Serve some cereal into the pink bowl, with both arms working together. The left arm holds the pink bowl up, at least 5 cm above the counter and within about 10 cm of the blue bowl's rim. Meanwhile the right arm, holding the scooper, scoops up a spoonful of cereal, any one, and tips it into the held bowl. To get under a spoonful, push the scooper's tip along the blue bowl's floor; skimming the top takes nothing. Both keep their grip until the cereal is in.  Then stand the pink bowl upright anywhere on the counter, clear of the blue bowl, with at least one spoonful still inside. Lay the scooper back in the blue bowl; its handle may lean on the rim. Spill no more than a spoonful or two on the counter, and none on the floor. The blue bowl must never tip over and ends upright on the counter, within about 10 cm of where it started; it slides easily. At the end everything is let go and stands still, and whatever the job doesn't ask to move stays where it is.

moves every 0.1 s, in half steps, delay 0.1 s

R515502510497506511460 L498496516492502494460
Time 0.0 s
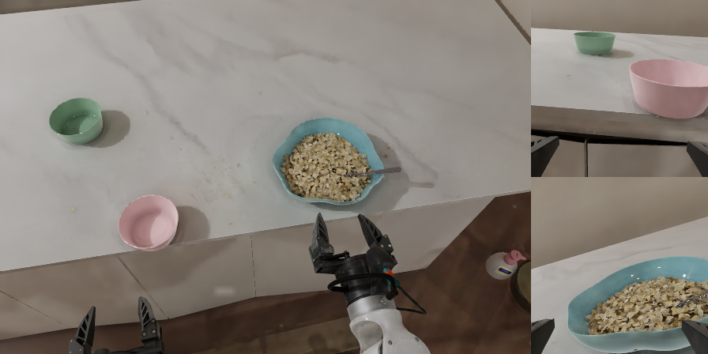C557 R530661334482508598595529515077e553648193 L432676299478518596597497523077e462645162

R529504519494512523460 L494494531485504490460
R539506526492516530466 L488478542485504490470
R539506529492518532485 L488482542483504488488
R539506529491518531495 L489478546482504487500
R536504529491516531500 L486480546482504487500
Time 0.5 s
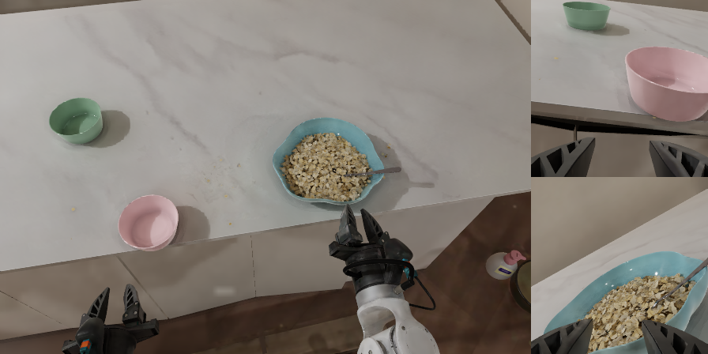C557 R539663339492511599587550501029e548648196 L431676307484536592597491521032e460647170

R539502529494518531500 L486476549483504488500
R540504530494518531500 L486482546480504488500
R538506530492516532500 L488480548482504487500
R538502530492518532500 L486480549482504487500
R538502530492518532500 L486482549480504485500
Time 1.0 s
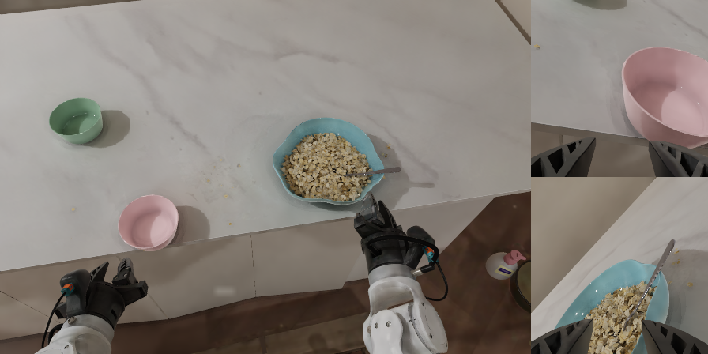C557 R550665346504518598568571484029e541648203 L429673318493554584597482519032e455649188

R533502529494516531500e495498535 L488482545482504487500
R521498519497510517500e508502523 L490486530490502493500
R519498517497506511500 L491490522493502496500
R521502516495508515500 L494496520490502493500
R522500515497508514500 L491492520490502496500e405480517
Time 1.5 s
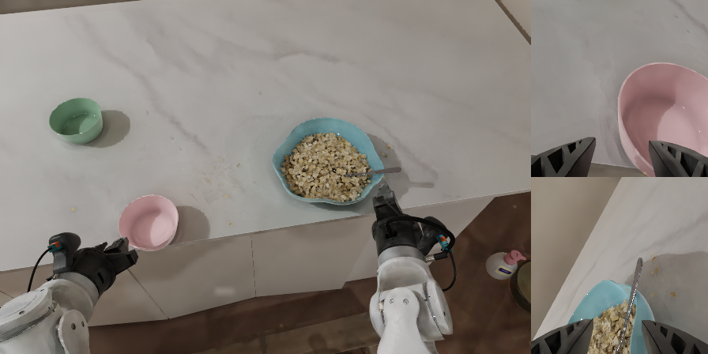C557 R557666351510525596550582473029e539648210 L427671326501564576595475520032e448646202

R512500513498506513500 L493498513492502500500
R508502509498504510500 L498498510
R506500509497504508500e511502509 L501500510496502499500e466486514
R510502507497506508500e514502509 L497498511492502497500e453480518
R514500509498504507500 L490496513492502500500
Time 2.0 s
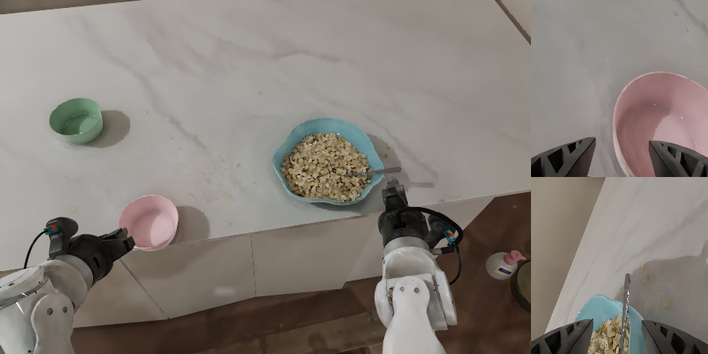C557 R560666353512528595539586469029e539648213 L427670329504569572594473520032e434642206

R514502509497504508500 L497496514494502497500
R510500507499504504500 L497500508
R503498506 L497500503e479490504
Le482492498
hold
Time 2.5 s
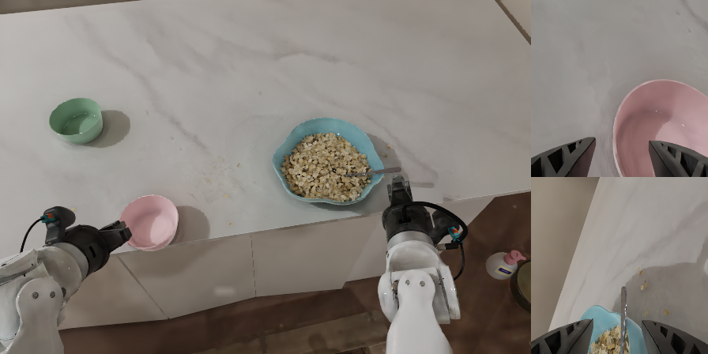C557 R563667355514530594535588467029e539647216 L426669331506571570594472520032e428639209

hold
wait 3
R501510518 L501518510
R502516534 L502534520
R505512531 L503534514
R505506528 L501526513e473482509
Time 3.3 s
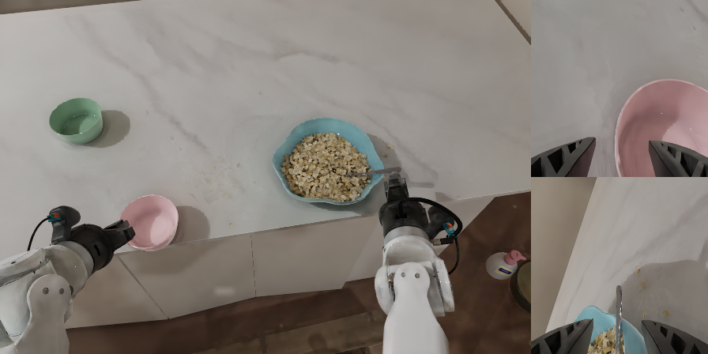C557 R562669358514530594535588467029e540647219 L427673333506571570594472520032e426638210

R505506526 L501520516e469480511
R505504523 L497520511
R507502519 L504516510
R507502513501500501500 L501512507
R505502511 L503510509
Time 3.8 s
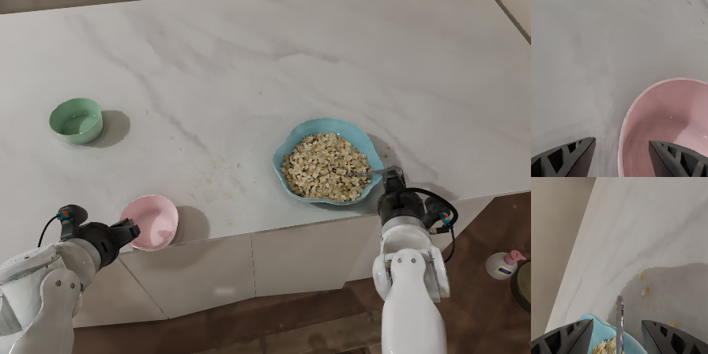C557 R563671364513530594535588467029e541646224 L426678337506571570594472520032e422635213

R505504514 L504510510e484486510
R504502516 L504510510e483484511
R505500511 L497510506
R504500507 L500506503
R506500503
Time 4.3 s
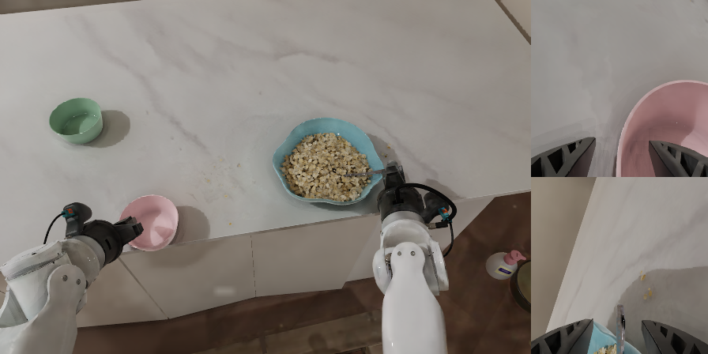C557 R563672366513530595534588467029e542645227 L427680339506571570594472520032e421633215

hold
hold
hold
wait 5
R500500500500500500472 L500500500500500500468
R500500500500500500472 L500500500500500500468
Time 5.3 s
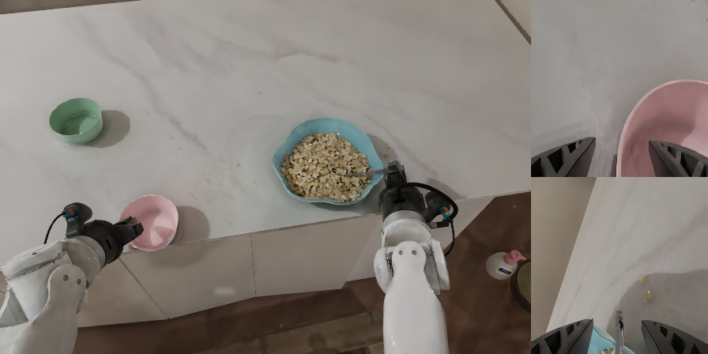C557 R564672367513530595534588467022e543645228 L427680339506571570594472520025e421633215

R500500500500500500486 L500500500500500500482
hold
hold
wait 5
R497482508500496497499 L507480507
R494466517502492493499 L515462516
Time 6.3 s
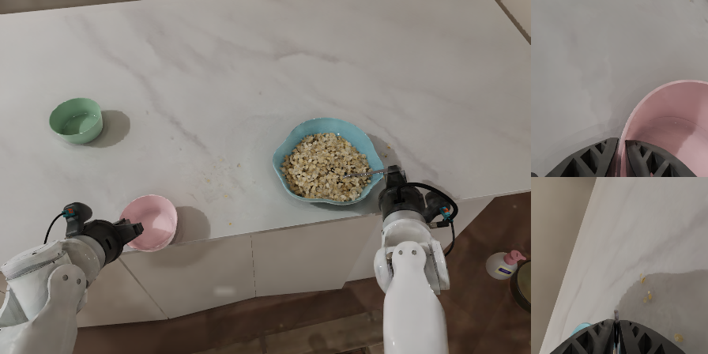C557 R564672367513530594535588467002e543645228 L427680339506572570594473520004e421633215

R494448525504486487499 L529444525
R492446527503480483499 L532442527501502499496
R498454527505476479499 L542448529501506499496e499480531
R500464525506474477499 L549452531503506497496e498476532
R501476524505474476499 L555468531501508501496
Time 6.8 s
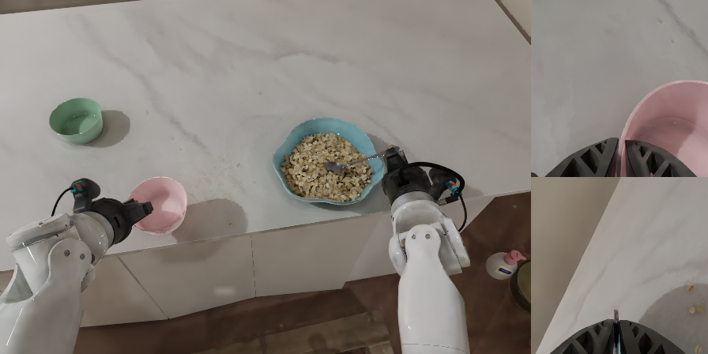C557 R561661373500527596551583477002e549644232 L434669344507572569594472519004e423630221

R500478523505476476499 L566476531501510499496
R503486514503486486499 L546486519501508499496
R503486514502486487499 L545492518500508500496
R495484518503478483499 L560496522500510500496e508478528
R501484516503484486499 L556492521501508499496e501478524
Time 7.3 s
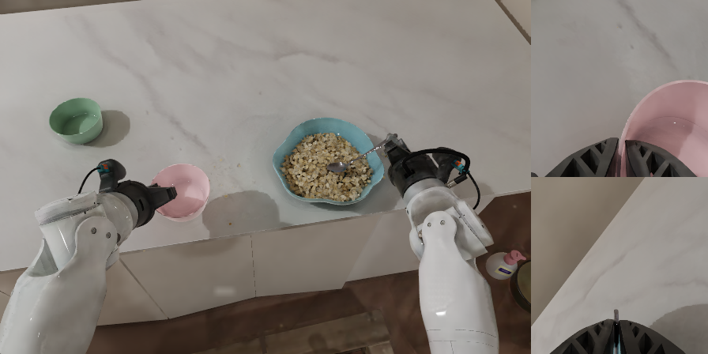C557 R559657377485525596566575491002e559642236 L447665350512572568595473512004e426627228

R504484516502484484499 L546494519501508501496
R493484518503478480499 L559494524500510500496
R504484516505486485499 L553492518501508499496
R505484517503484486499 L552492519501508499496
R495484518503478483499 L558496522500510500496
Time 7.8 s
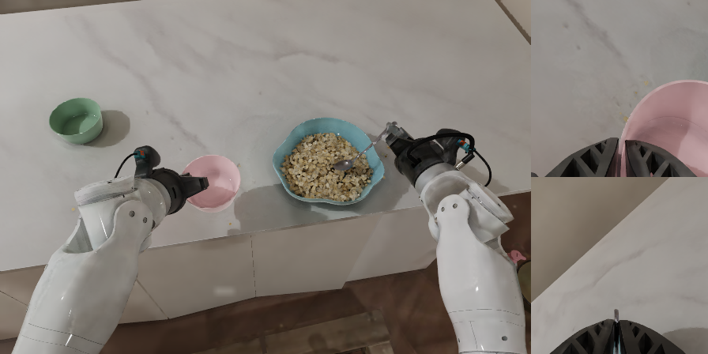C557 R558654381473525593576565504002e568638241 L459664354516572568596473506004e430623234

R504482516503486486499 L552492519501508499496e515476527
R505482514503488486499 L541492516501506499496e508476523
R497488514502484487499 L534496515500506503496
R501486516503488489499 L539494515500506500496
R504486513502490490499 L535494513501506499496
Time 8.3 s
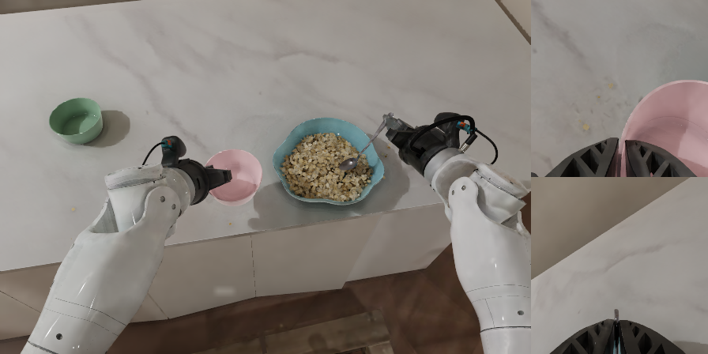C557 R557651384463527589581556517002e574632247 L470664359520572566596473500004e434618240

R500490508502492493499 L525496509
R501492507503494494499 L521496507500504500496
R500494506501496496499 L521496507
R501496504500496494499 L518494507
R499496504500494494499 L520496506501504499496
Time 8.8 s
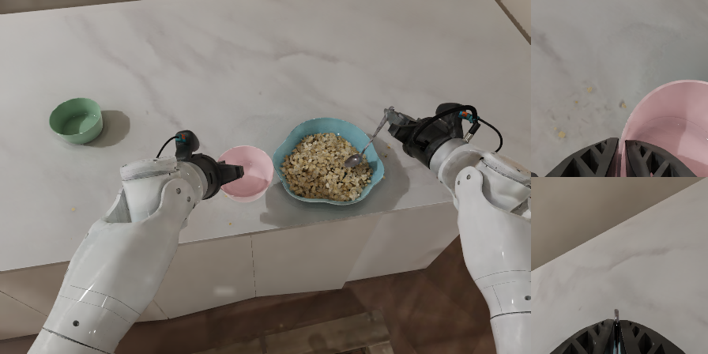C557 R557649386459528587583551523002e576628251 L475664361522572566596473497004e437616243

R499496504501494496499 L520496506e501486510
R501496504 L515496505e500486508
L506496503
hold
hold
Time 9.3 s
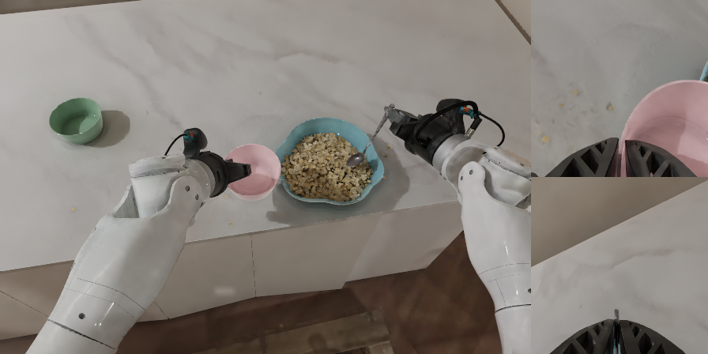C557 R557649386457528586583549525002e577627252 L478663361523572566596473495004e438614244

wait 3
R490516498
R483534497
R477546494497500506499
R480552491496500513499
R483546494495498518499
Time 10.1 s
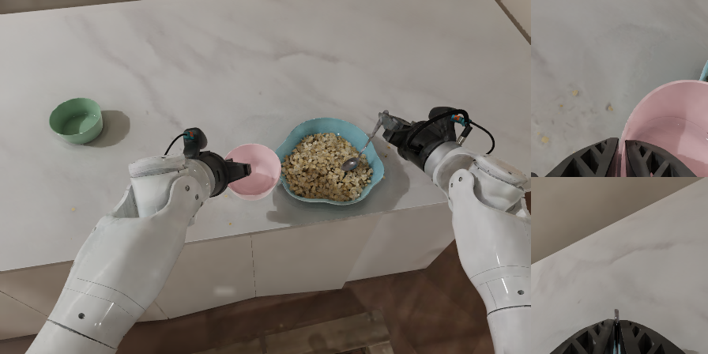C557 R555654386457527586583550526002e575627252 L478663361524571566596473495004e438614244

R485544495494500523499
R468536492493500521499
R447532485493500521499
R434524480494500517499
R430524479494498511499
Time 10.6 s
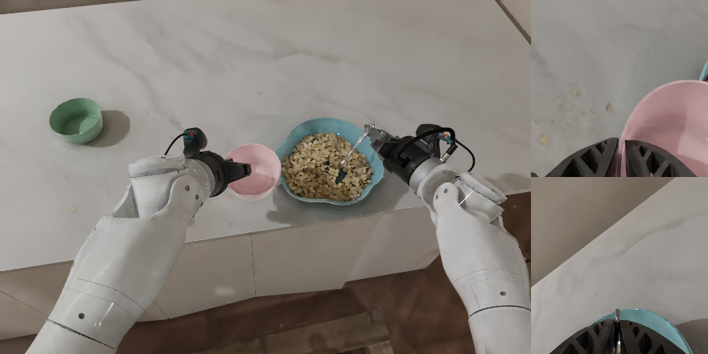C557 R548661384453522585573565523003e570629253 L478663361524571566596473495004e438614244

R423514477499498504499
R423504477
R445502483
R468500490499498504499
R479494493497500506499
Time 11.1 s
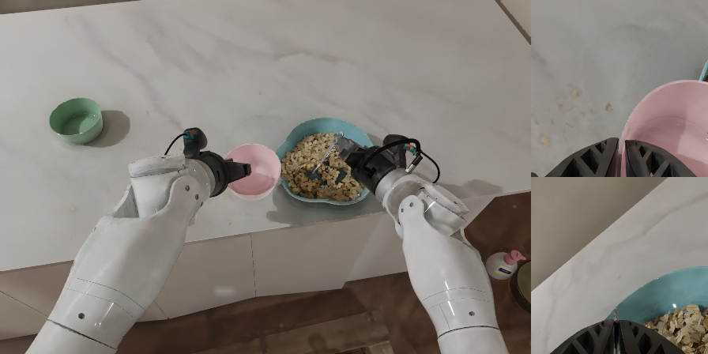C557 R533663381451522585570567523002e564635248 L478663361524571566596473495004e438614244

R482494493497500508500
R487498496498498507499
R518490502495498518499
R544480508492500532499
R546464514494502534499
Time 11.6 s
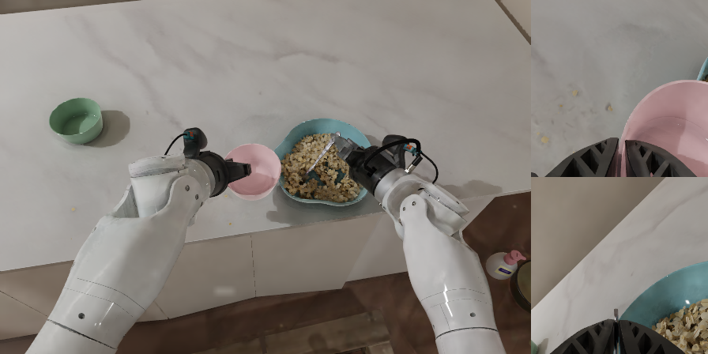C557 R533661380448518583561576522002e564635248 L478663361524571566596473495004e438614244

R527456508492502532499
R510450504492500535499
R501450501495500535499
R473450492495496524499
R448450481497492514499
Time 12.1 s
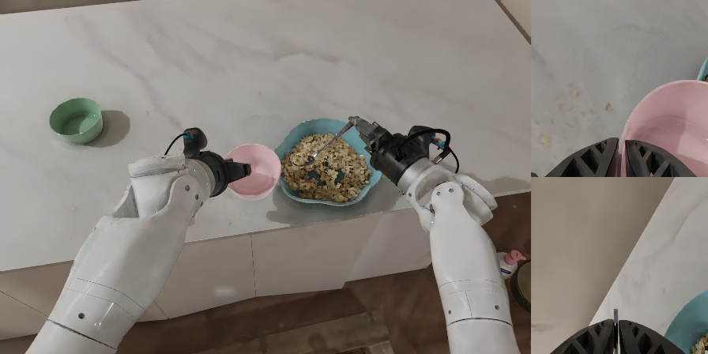C557 R538649381444508583537592516002e563633250 L478663361524571566596473495004e438614244

R437464480501492504500
R444486488501494496499
R452494491500494494499
R465492492
R470496495501496499499
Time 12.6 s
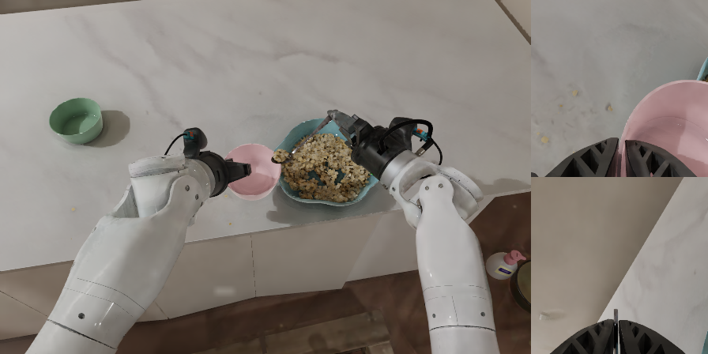C557 R527643378440508580535592518002e559636248 L478663361524571566596473495004e438614244

R473500495500496497499
R477500497500496497499
R480496497
R482496498501498499499
R480496497501498499499
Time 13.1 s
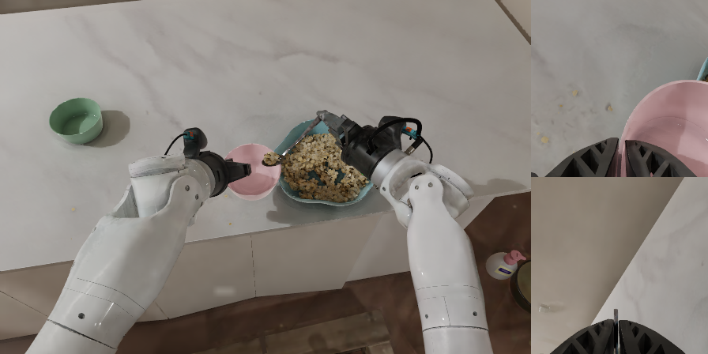C557 R522642378438509578537591519002e557636248 L478663361524571566596473495004e438614244

R480496497501496499500e507498502
R484498498e510498502
hold
hold
hold
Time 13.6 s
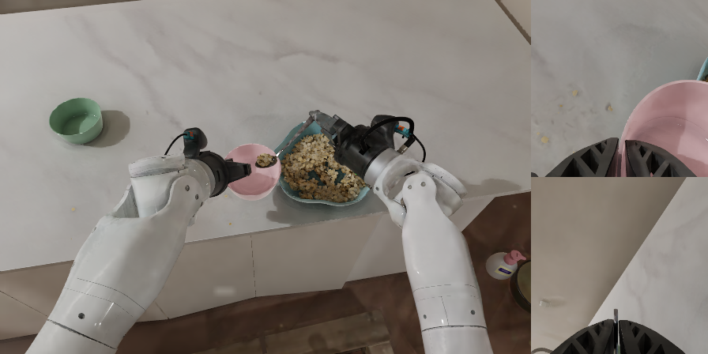C557 R518642377437509577537591521002e558635248 L478663361524571566596473495004e438614244

hold
R494490503503496486499
R487482507509492472499
R481472510513488468499
R480472508515488466499
R474476505515488466499
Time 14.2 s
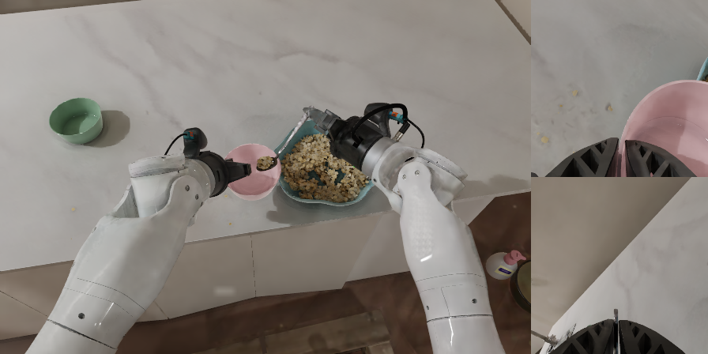C557 R515640378435517574552581528002e561633251 L478663361524571566596473495004e438614244

R470478501516486468499
R469476499518486469499
R469474499519488468500
R469474497518490469500
R470478495515490475500
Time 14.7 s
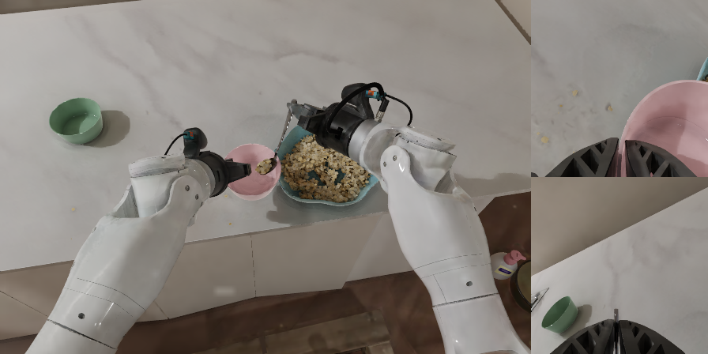C557 R507636378433527569569557545002e564628255 L478663361524571566596473495004e438614244

R476482495512492480500
R489488497507496490500
R490490496507496493500
R489494494506496492500
R486492494506496492500
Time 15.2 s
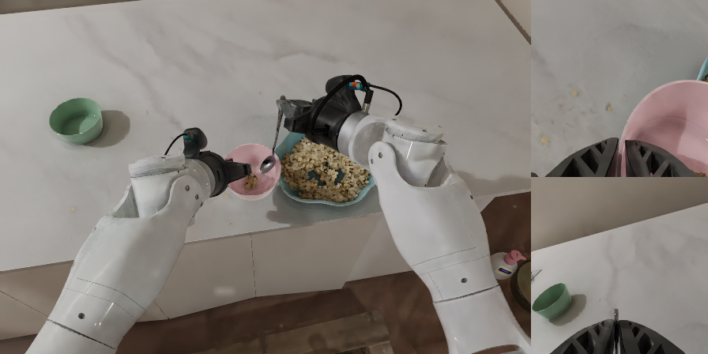C557 R502633377433530568573544553002e565626257 L478663361524571566596473495004e438614244

R487490496507496490500
R487490496506496489500
R487490496507496490500
R492492497504498496500
R496496499
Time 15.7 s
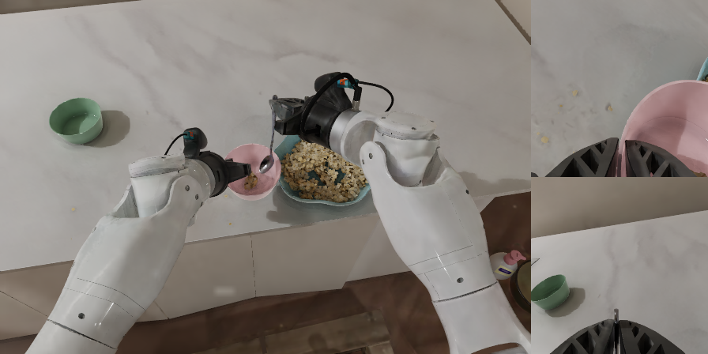C557 R499632376433532567574535557002e566626258 L478663361524571566596473495004e438614244

R500498500e508494503
Re508494503
hold
hold
hold
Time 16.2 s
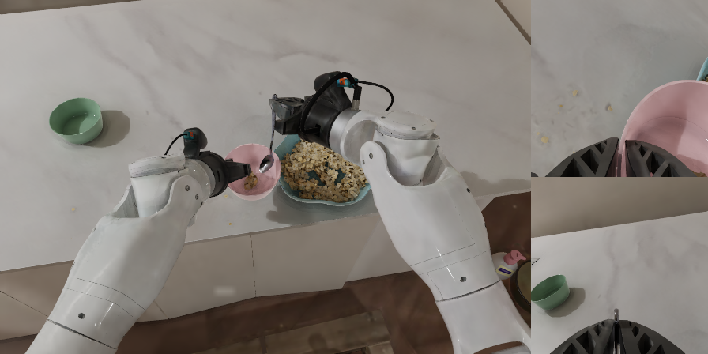C557 R499631376433532567575534557002e567625258 L478663361524571566596473495004e438614244

hold
hold
hold
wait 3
R524484510494504508500
R546468519490508518500
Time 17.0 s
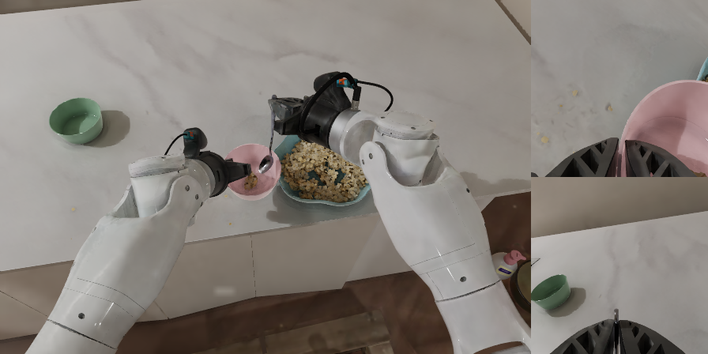C557 R500631375433532567574536557002e567625258 L478663361524571566596473495004e438614244

R546470522493508515499
R551492512493516515499
R559504504490524521499
R560530490490528521499
R550550480491528520499
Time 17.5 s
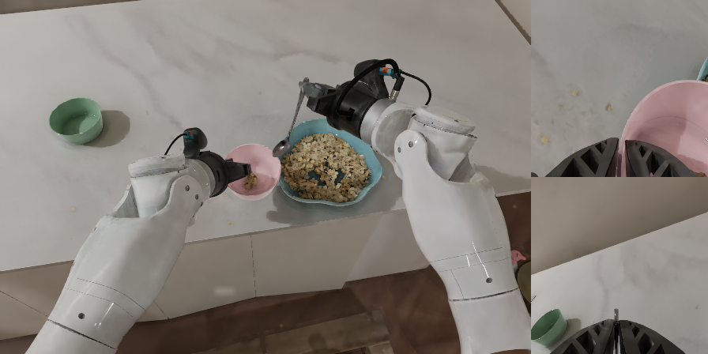C557 R514626380439526575574552542002e567628255 L478663361524571566596473495004e438613244

R547558474491530520499
R547558474490530518499 Le493490504
R547556474491530520499 Le493490504
R549552475491530520499 L496498501
R549554475491530520499
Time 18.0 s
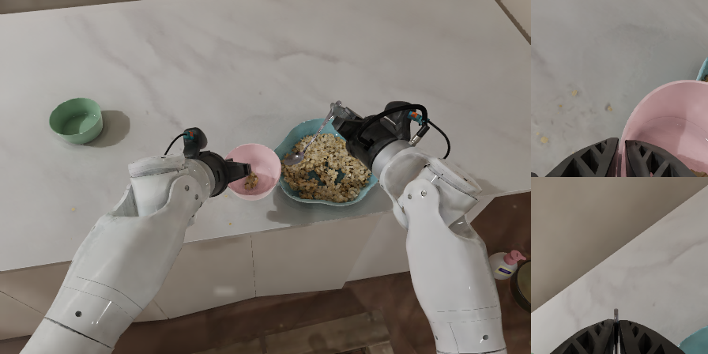C557 R529636375459522589573566517002e562639241 L478663362524571566596473495004e437613244

R547552477493532521499
R549554475491532520499 L487510496
R546552475491530520499 L470520495
R550550477493532521499 L455530491
R550550477493532521499 L454534489
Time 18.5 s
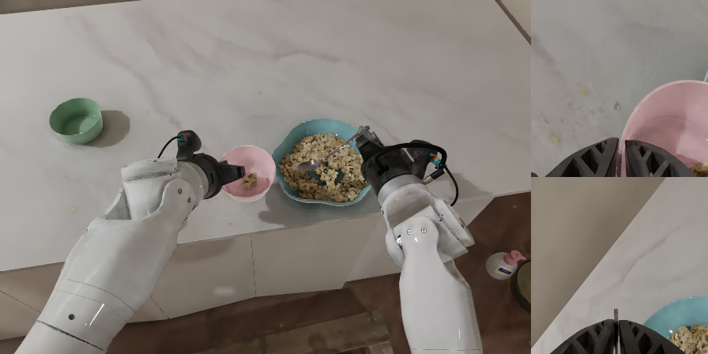C557 R544647371483522596562578493002e554645231 L475665361524571566596472495004e435613243

R548550478491530520499 L454534489
R548548478491530520499 L456534489
R546550484493528518499 L465536492
R537552489495522515499 L477534494
R530548493496518513499 L485528495
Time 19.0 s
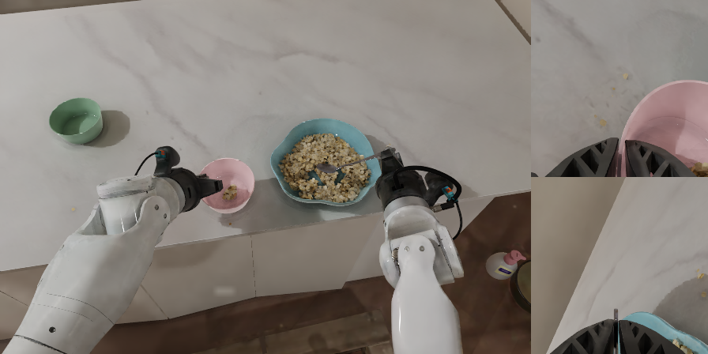C557 R558658367506527596544586474002e547646226 L465673359524571566596472495004e430615241

R514528497496510507499 L489516497
R506522500499504504499 L492514497
R510524502499504504499 L496514499
R511530500499504504499 L494516497
R510522502500504503499 L499512499
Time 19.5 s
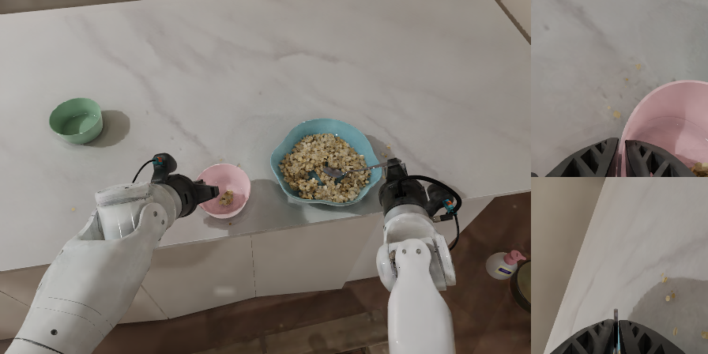C557 R562665366511529595537588469002e545646226 L463677359524571566596473495004e430615240

R507520502497504503499 L501510499
R507516502 L501510499
R504510501 L500506500
R503512500 L501506499
R503512500 L501508499
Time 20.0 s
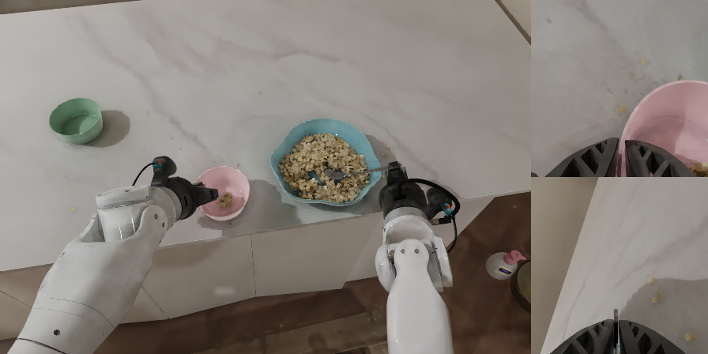C557 R563669367513530594535588467002e545646227 L463678358524571566596473495004e431616240

R503514500 L503508500
R503510500 L501506499
R501504499
hold
hold
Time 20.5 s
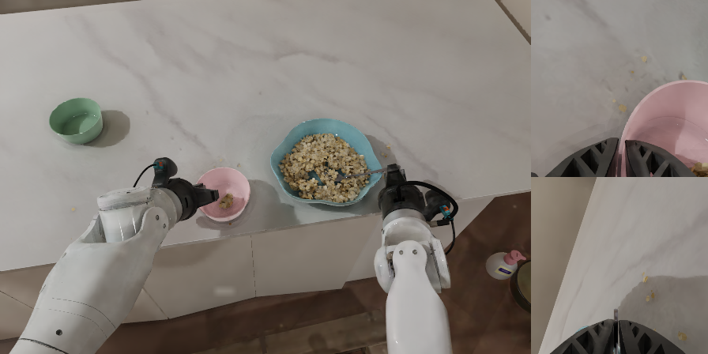C557 R564671367513530594535588467002e545646227 L463679358524571566596473495004e431616240

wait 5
R500502500500502500527 L499500501500500500528
R500502500500502500527 L499500501500500500528
R497502500500500500518 L500500500500500500520
hold
hold
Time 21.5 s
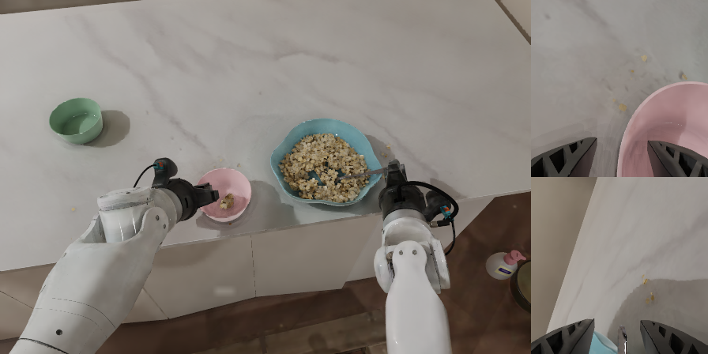C557 R564671367514530594535588467028e545646227 L463680358524571566596472495031e431616240

hold
hold
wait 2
R499494484 L496488490
R495490469 L492474480
R494486453 L489460472
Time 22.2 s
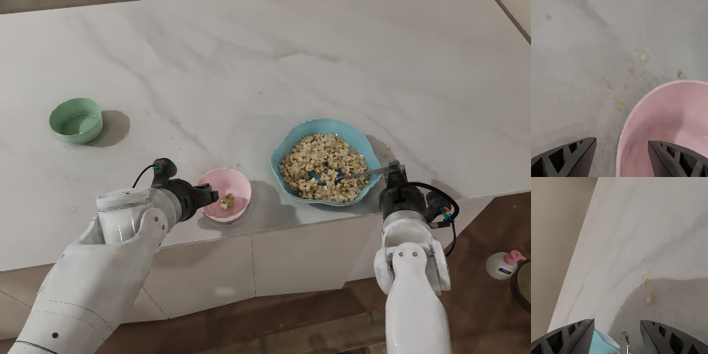C557 R564670365514530595535588467028e544646225 L463678357523572566596473495031e429616239

R491482445 L492452469
R491472436 L492440466
R490466432 L491432464
R490470440 L491438470
R492476452 L493450476
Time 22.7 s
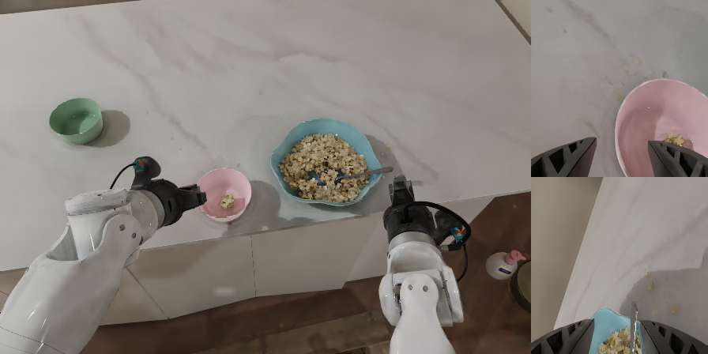C557 R562662351514530595535588467028e541648213 L459665348523572566596473495031e419618232

R495490472 L497474486
R497498489 L499492496
hold
hold
hold
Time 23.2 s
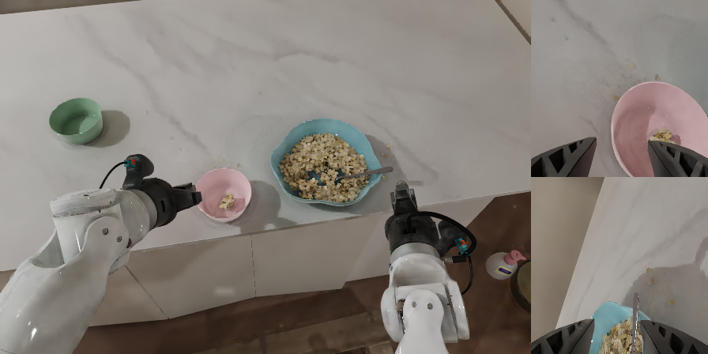C557 R561660347514530594534588467028e540648208 L459660346524571566596473495031e416618230

hold
hold
hold
hold
hold
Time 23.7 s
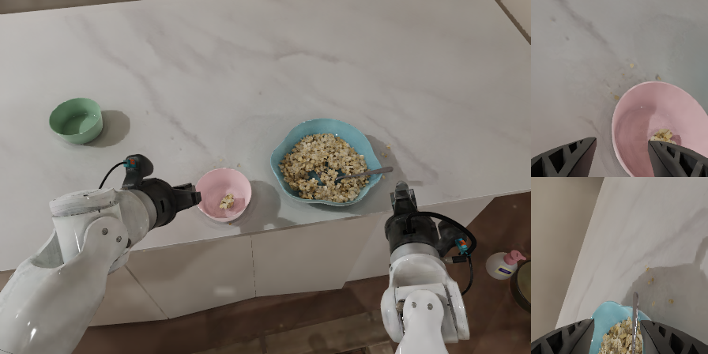C557 R561660347514530594535588467028e540648207 L459660346524571566596473495031e416618229

hold
hold
hold
hold
hold
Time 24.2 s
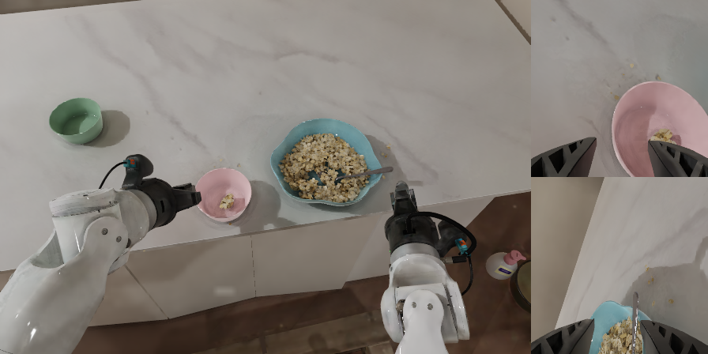C557 R561660347514530594535588467028e540648207 L459660346524571566596473495031e416618229

done
